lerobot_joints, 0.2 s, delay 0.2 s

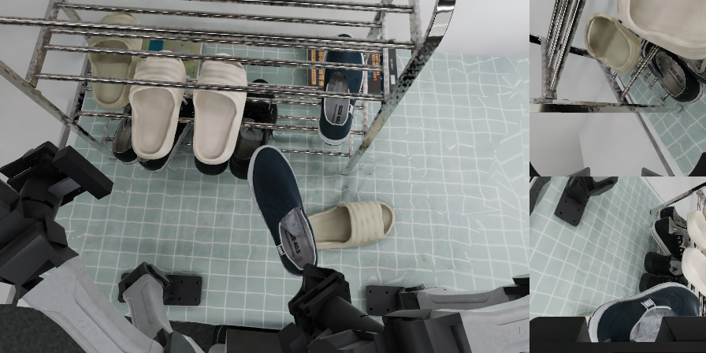R joints 103 70 80 -64 32 -25, 47 -34 276, 41 60 -69, 74 23 63, 17. L joints 45 50 68 -53 28 87, 213 462 313, 84 19 -51, -38 -46 -80, 54. Camera 23 48 915, 30 1 -96, 5 -100 0
{"right_j1.pos": 102.8, "right_j2.pos": 70.2, "right_j3.pos": 79.6, "right_j4.pos": -63.8, "right_j5.pos": 31.8, "right_j6.pos": -24.9, "right_grip.pos": 23, "left_j1.pos": 45.3, "left_j2.pos": 49.6, "left_j3.pos": 67.6, "left_j4.pos": -53.0, "left_j5.pos": 27.5, "left_j6.pos": 87.1, "left_grip.pos": 73}

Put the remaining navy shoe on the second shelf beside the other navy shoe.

{"right_j1.pos": 99.4, "right_j2.pos": 74.6, "right_j3.pos": 86.7, "right_j4.pos": -64.8, "right_j5.pos": 35.1, "right_j6.pos": -30.8, "right_grip.pos": 4, "left_j1.pos": 45.3, "left_j2.pos": 49.6, "left_j3.pos": 67.6, "left_j4.pos": -53.0, "left_j5.pos": 27.5, "left_j6.pos": 87.1, "left_grip.pos": 74}
